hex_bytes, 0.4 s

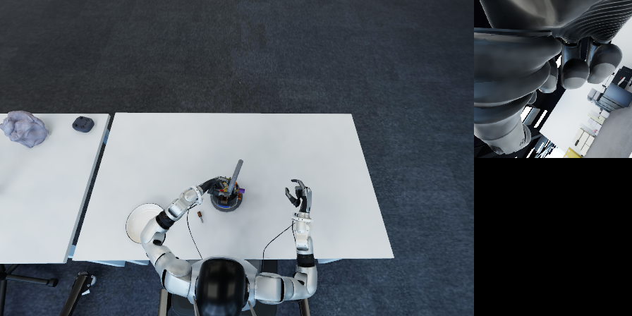R 218 848 341, -80 -19 57, 57 -54 62, 30, tips -40 73 130, -38 116 129, -32 75 77, -47 78 73, -57 81 60. L -16 881 331, 94 12 -32, 30 15 94, 19, tips 14 79 130, 12 112 129, 14 81 76, 29 84 75, 42 84 66. Camera 1121, 2 88 48, 100 -2 0

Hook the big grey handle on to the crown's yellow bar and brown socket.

8008008008008008009948008008008008008008008008008008008008008008008658E17206A669F6D7FFF800800800800800800800800800800800800800800800
